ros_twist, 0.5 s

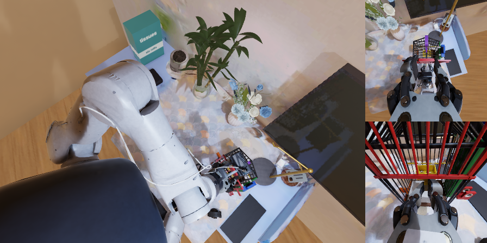R 449 -28 108, 100 6 -7, 6 -100 0, 8. L 420 -26 346, 74 4 -67, 5 -100 0, 36. Camera 230 -11 1020, 15 33 -93, 91 -41 0

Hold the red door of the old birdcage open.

right_twist: {linear: {x: 0.019, y: 0.008, z: 0.000}, angular: {x: 0.00, y: 0.01, z: -0.05}}
right_gripper: {position: 0.000}
left_twist: {linear: {x: 0.000, y: 0.000, z: 0.000}, angular: {x: 0.00, y: 0.00, z: 0.00}}
left_gripper: {position: 0.027}
